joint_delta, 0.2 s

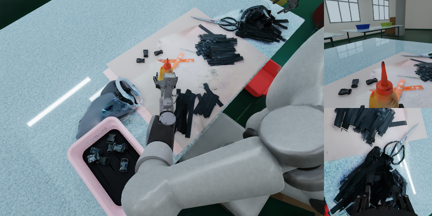R joints -70 59 67 -98 16 -13 66, 292 -499 172, 46 37 -81, 88 -29 37, 45. L joints -53 51 109 -89 -57 -33 10, 447 101 70, 70 -69 -21, -71 -71 -4, 68. Camera 126 444 795, 28 -28 -92, -71 -70 0

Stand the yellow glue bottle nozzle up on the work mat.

R500500500500500500500501 L502558512454522487500501
